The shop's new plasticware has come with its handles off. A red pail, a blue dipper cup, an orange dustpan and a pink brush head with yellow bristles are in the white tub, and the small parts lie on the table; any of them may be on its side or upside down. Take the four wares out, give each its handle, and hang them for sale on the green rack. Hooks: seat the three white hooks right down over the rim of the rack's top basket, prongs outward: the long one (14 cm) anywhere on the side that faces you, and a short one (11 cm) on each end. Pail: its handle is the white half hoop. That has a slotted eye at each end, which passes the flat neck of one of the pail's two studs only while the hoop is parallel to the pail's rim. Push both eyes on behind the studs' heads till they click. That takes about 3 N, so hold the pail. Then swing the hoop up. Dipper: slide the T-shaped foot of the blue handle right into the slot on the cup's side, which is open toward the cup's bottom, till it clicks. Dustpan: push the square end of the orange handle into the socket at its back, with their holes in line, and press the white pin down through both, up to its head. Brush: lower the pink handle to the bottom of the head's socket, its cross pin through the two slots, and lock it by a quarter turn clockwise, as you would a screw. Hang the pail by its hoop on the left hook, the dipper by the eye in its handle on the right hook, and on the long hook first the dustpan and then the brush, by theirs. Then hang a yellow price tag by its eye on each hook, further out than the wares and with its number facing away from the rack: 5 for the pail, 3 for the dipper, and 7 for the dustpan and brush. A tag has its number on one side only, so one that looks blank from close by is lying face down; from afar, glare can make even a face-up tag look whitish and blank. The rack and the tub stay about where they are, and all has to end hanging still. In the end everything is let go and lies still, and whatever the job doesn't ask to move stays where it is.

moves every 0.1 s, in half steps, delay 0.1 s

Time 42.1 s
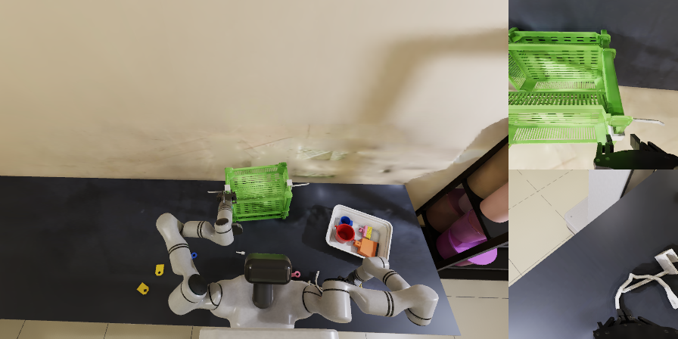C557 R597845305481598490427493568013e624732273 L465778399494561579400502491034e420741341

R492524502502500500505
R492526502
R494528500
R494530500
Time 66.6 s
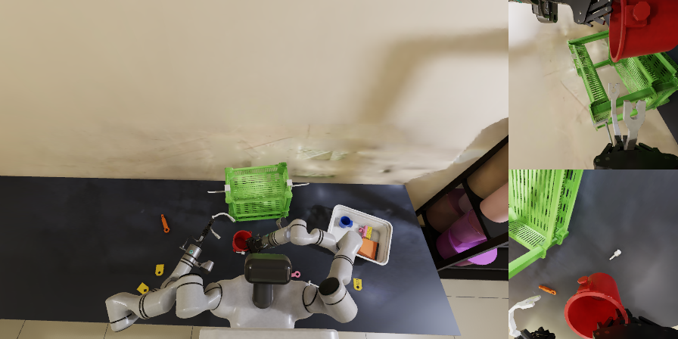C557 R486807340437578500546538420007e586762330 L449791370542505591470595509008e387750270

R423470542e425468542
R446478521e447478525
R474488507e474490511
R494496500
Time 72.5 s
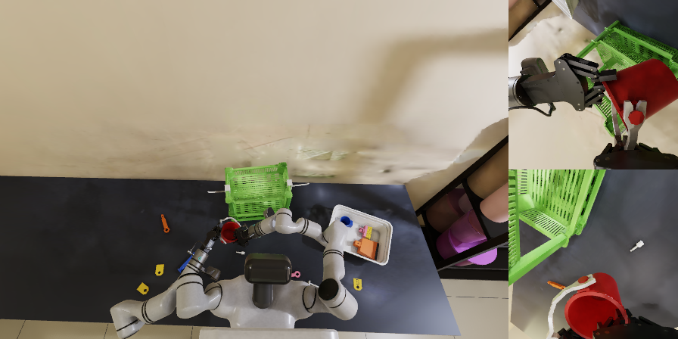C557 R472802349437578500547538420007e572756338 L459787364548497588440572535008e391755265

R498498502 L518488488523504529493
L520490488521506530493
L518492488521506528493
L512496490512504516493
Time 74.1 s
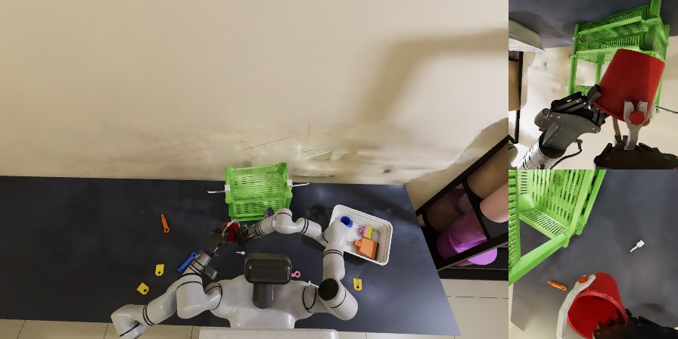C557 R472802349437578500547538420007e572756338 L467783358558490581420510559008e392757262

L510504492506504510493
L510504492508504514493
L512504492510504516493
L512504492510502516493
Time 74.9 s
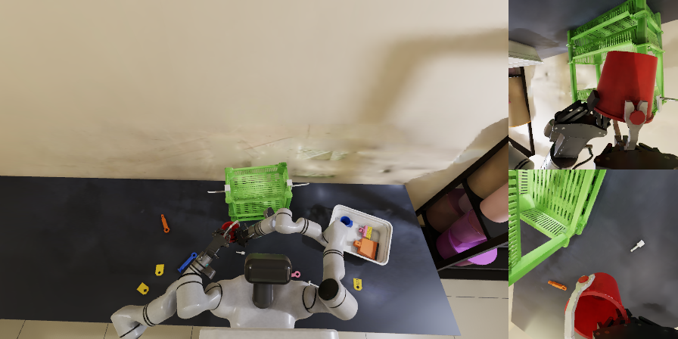C557 R472802349437577500546538420007e572756338 L470783357562490578421492561008e393757261

L502504496
L502504496
L502504498
L502504498
L504504496
R500500500500500500514 L504504496
R500500500500500500508 L502504496
R502502498500500498505 L502502498
R504506496
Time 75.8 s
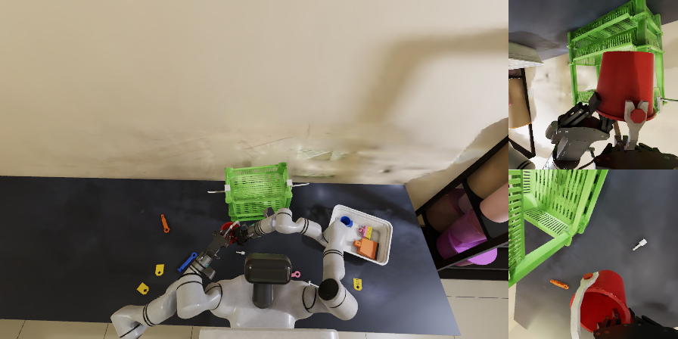C557 R471801349436577501546539420016e572756338 L470783357562491578421492561008e393757261

R504506496
R504504496
R522484496
R540462495
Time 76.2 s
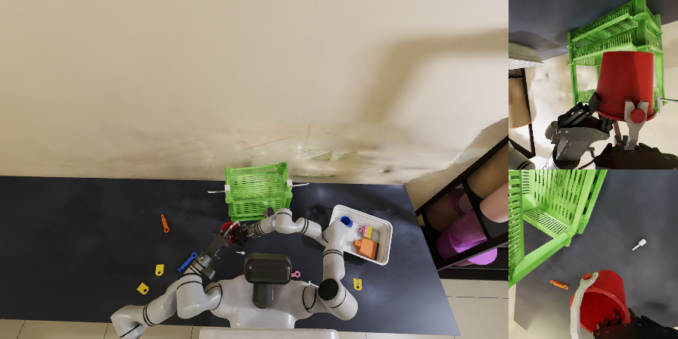C557 R471801349436577501545539420015e572756338 L470783357562491578421492561008e393757261

R544462499
R540472499
R524488497
R514502496
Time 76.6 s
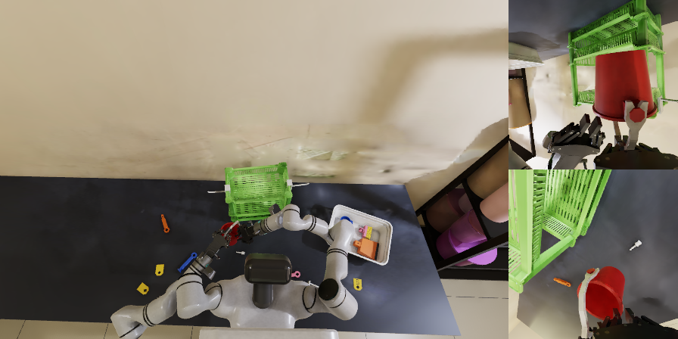C557 R478793350436576501545539420014e577752338 L470783356562491578422492562008e393757261

R508508494
R508508494
R508508494
R508508496
R508508496
R508508496
R508508494
R508508494
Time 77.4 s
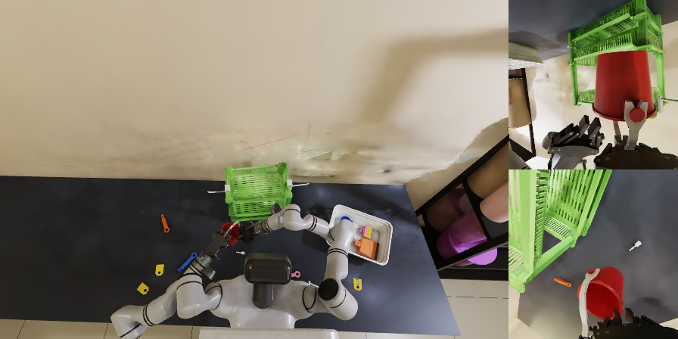C557 R478792350436577501545539420014e578751339 L470783356562491578422492562008e393757261

R506504496
R506504498
R504504498
R504504498
R504504496
R504504496
R504504496
R504504496
R504504496
R504504498
hold
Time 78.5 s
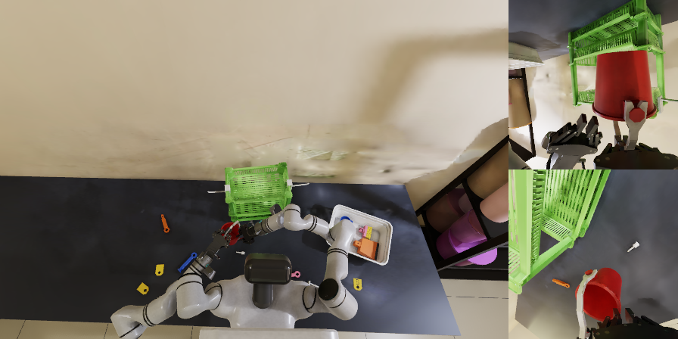C557 R479793349436577501546539420014e578751339 L470783356562491578422492562008e393757261

hold
hold
L460496521504490500493e502500496
L367480565512466500493e504498490
L288462589520446500493e504496486
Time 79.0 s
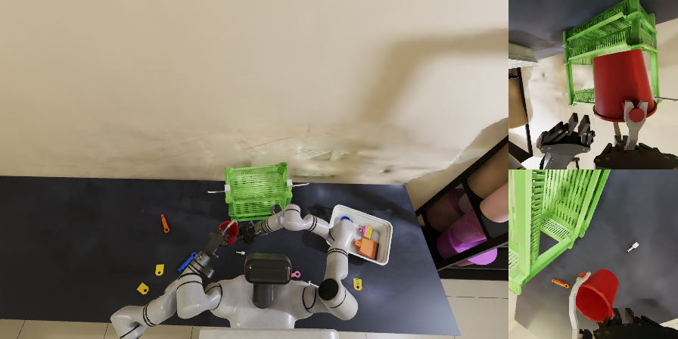C557 R479793349437577501546538420014e578751338 L463782360557489581418490556008e393756261

L313458564518454500493e504496490
L415478524510478500493e502498496
L484496502
hold
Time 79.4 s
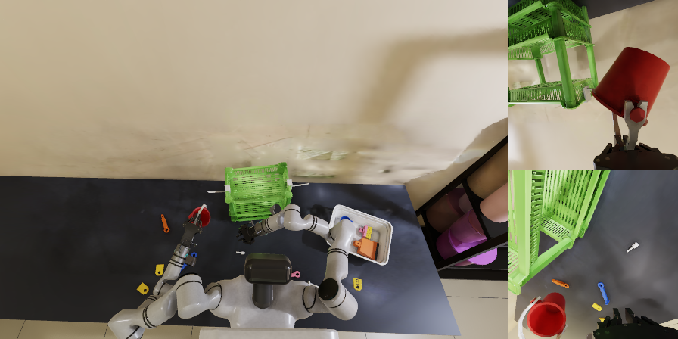C557 R479793349437577500546538420014e578751338 L435776371536481591407486533008e393756259

hold
hold
L496500510502498500493e502508504
L489500532504488500493e512530508
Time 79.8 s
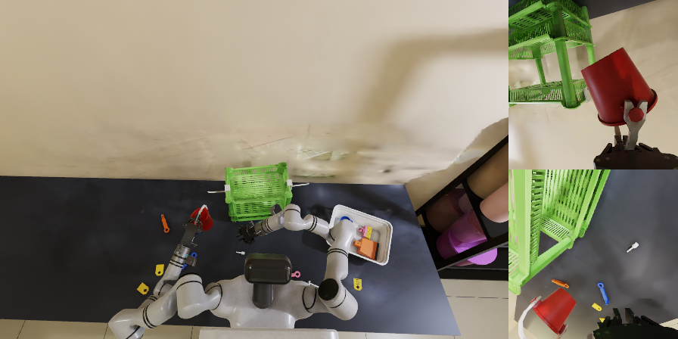C557 R479793349437577500546538420014e578751338 L435776371535480591407486533008e394757259

L479502558506476500493e526558515
L480506576506470496493e543580525
L488514586504468492493e559592535
L500522588500470486493e571594540
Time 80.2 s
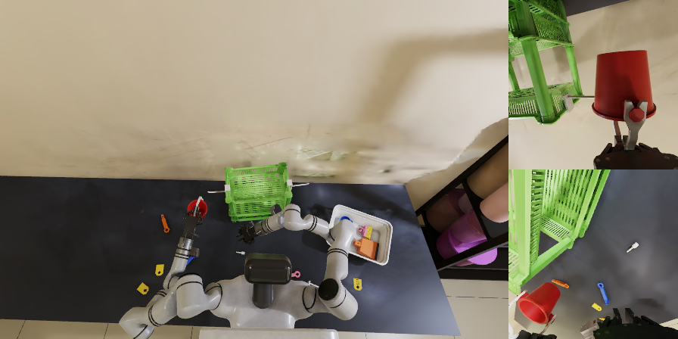C557 R479793349437577500546538420014e578751338 L431778383519477596403484516008e400768263

L518526582496476482493e579584542
L532524569494484484493e577568538
L537520551492492484493e563548531
L527512531494496488493e540528519
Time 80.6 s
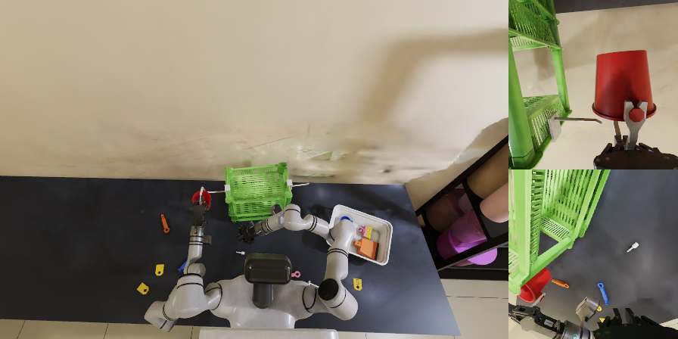C557 R479793349437577500546538420014e578751338 L434783398502480598400492500008e413783270

L512504512498498494493e518512508
L502498502
hold
hold
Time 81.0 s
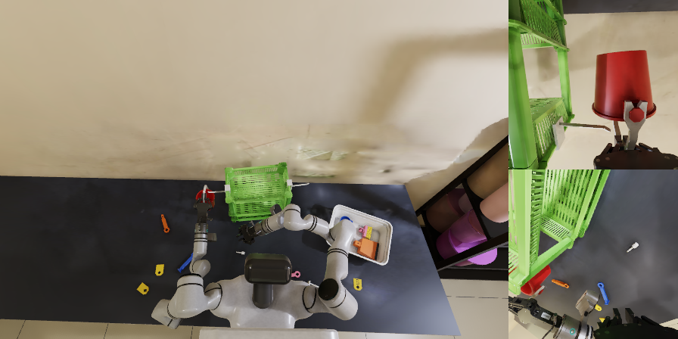C557 R479793349437577500546538420014e578751338 L437784401500482598400496499008e418786272

hold
L504502504
L506504506
L506504506
L506502506
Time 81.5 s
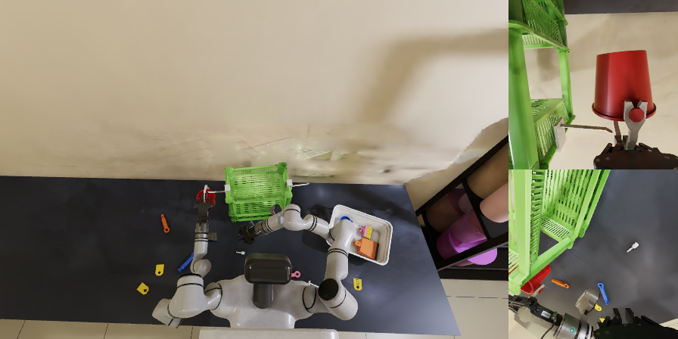C557 R479793349437577500546538420014e578751338 L437785401500482598400496499008e418786273

L508502504
L508502502
L510504502e496500508
L512504502e494500508
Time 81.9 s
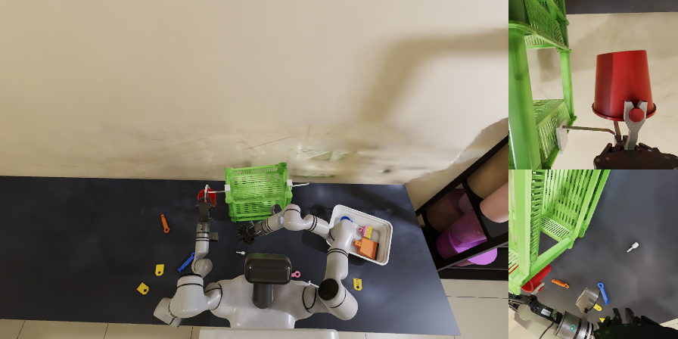C557 R479793349437577500546538420014e578751338 L438785402500482598400496499008e419787274

L510502502
L508504502
L508506502
L506502500
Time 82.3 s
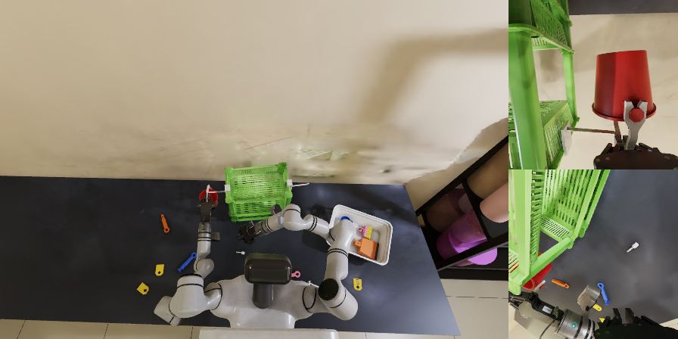C557 R479793349437577500546538420014e578751338 L440786402500482598400496499008e419787275

hold
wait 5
L506504502
L512508504500502500493
L520508504
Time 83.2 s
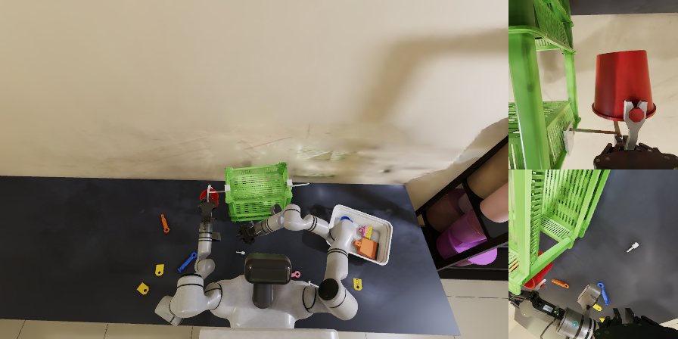C557 R479793349437577500546538420014e578751338 L441787402500482598400496499008e420787275

L526504503
L530504503
L528504503
L528502503e506504516
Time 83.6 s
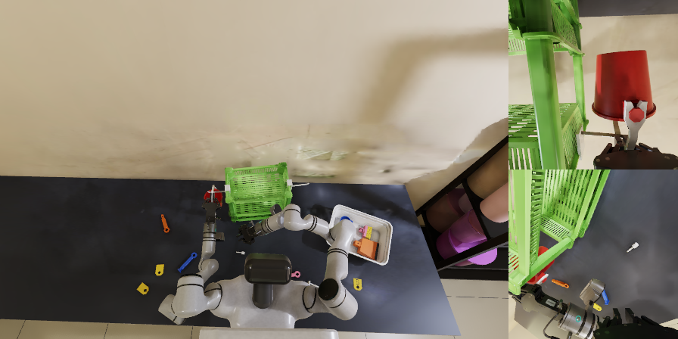C557 R479793349437577500546538420014e578751338 L446788403501482598400496500008e422789276

L528502503e504504518
L522502503
L514502504
L508506502
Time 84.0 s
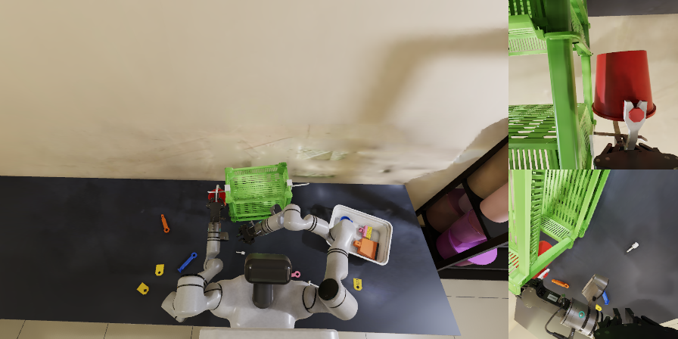C557 R479793349437577500546538420014e578751338 L451788403501482598400496500008e424790278

L502506502
L500506502e484496516
L500504502e482494516
L498502502500500500514
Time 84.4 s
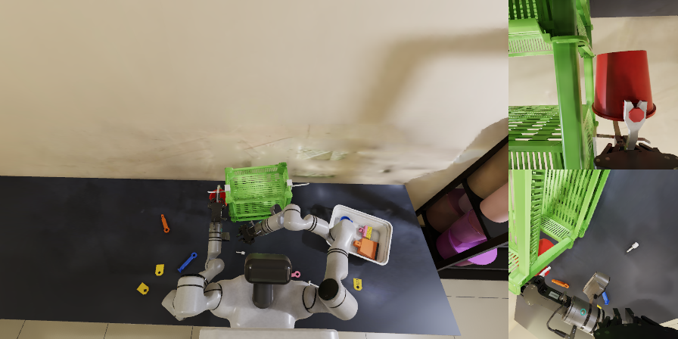C557 R479793349437577500546538420014e578751338 L452789403501482598400496500008e424790280

L498502500500500500513
L500502500500500500511
hold
hold
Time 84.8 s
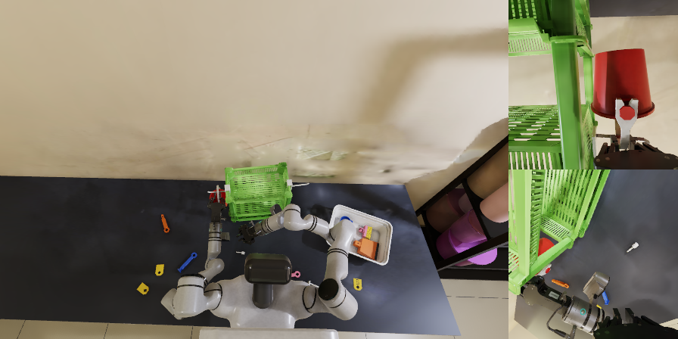C557 R479793349437577500546538420014e578751338 L452789403500481598400497500020e423789281

hold
hold
L500504490
L499506478
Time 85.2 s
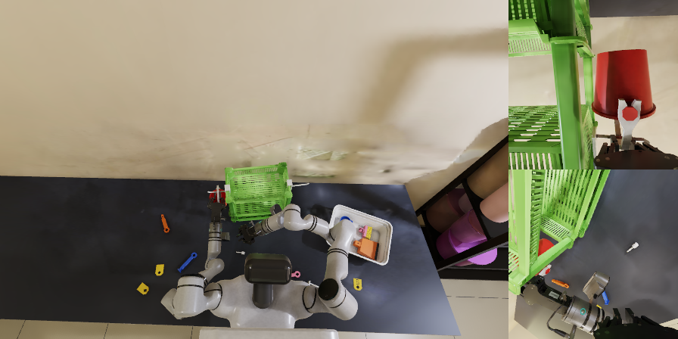C557 R479793349437577500546538420014e578751338 L452789403500481598400496500020e423789281

L497508470
L495506470
L495506470e484492486
L495506470e482490488
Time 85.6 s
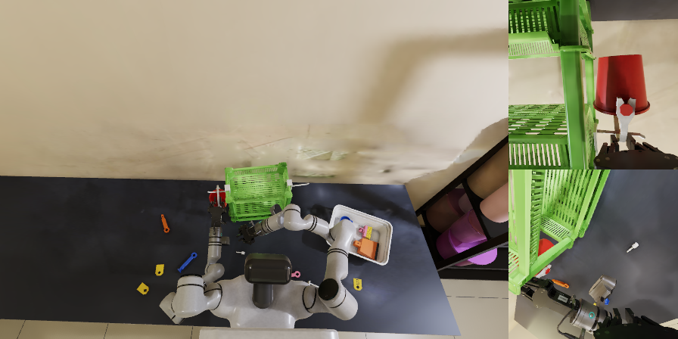C557 R479793349437577500546538420014e578751338 L452790398501481598400497500020e422789277

L495508472
L495506476
L497470460500500500520
L497436440500500500520
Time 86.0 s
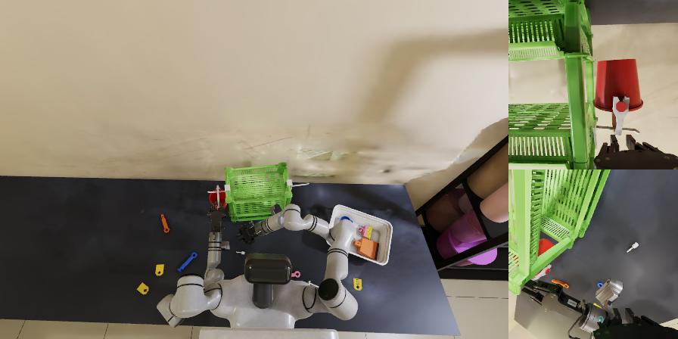C557 R479793349437577500546538420014e578751338 L453790392501481598400496500023e420787273

L493460460498500500513
L492498488
L496506498
hold
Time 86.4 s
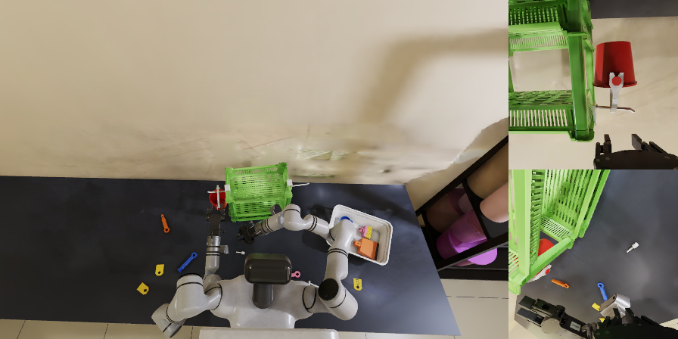C557 R479793349437577500546538420014e578751338 L452783386501481598400497501039e418784266

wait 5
R504502510498504500500e506500498
R523506535494520504500e528502489
R552514571488542506500e555504477
R586524600482560506500e579504464
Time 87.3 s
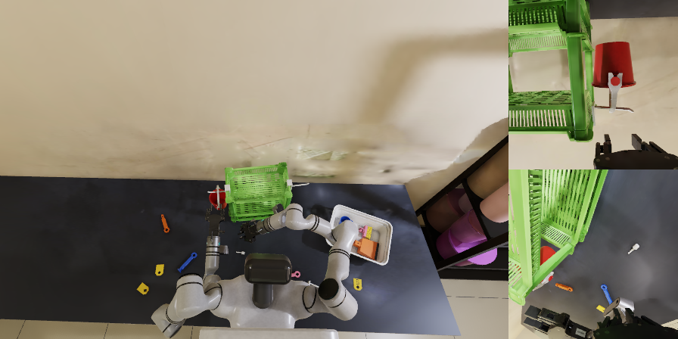C557 R480794352436577502541537417014e580752338 L452783385501482598400496500039e418784266

R621534619478572508500e595500448
R659546626478582510500e606496430
R697556618476590509500e608488414
R726564597478592506500e602480402
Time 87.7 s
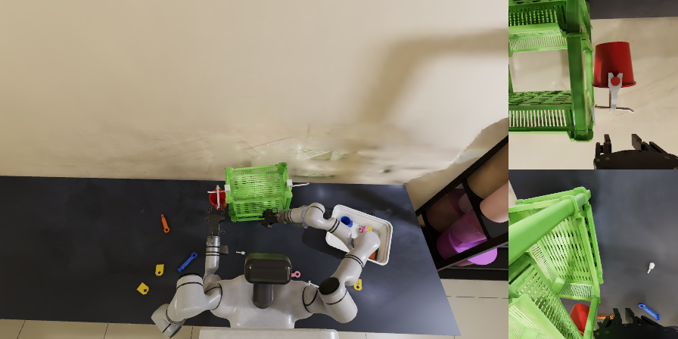C557 R508801377438574526485522404014e600751325 L452783385501482598400496500039e418784266

R744564570482592504500e592470394
R753562538484586502500e576462392
R744552510486578498500e560454399
R722544489488570498500e542452411
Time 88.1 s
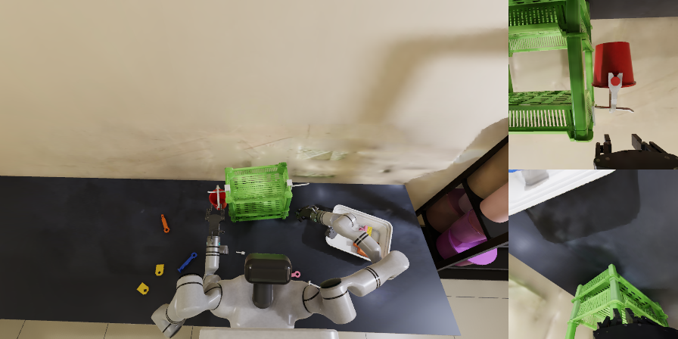C557 R549812389456576547435509425014e616747307 L452783385501482598400496500039e418784266

R683532476494554496500e528456425
R641520473496540496500e519464444
R586510480498524496500e509478466
R534502493500510498500e504490486
